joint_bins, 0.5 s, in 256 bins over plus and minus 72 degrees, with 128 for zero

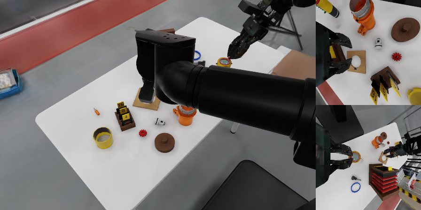R joints -24 -66 25 -131 -43 67 31, 400 -219 185, 26 42 -87, 86 -51 1, 10. L joints 95 162 73 -63 -108 -50 17, 549 75 56, 14 -22 -97, 85 53 0, 45. Camera 73 535 789, 45 -44 -77, -70 -71 0

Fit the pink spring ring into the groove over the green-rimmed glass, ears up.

129 128 129 129 129 127 128 0 128 128 128 128 128 128 128 119
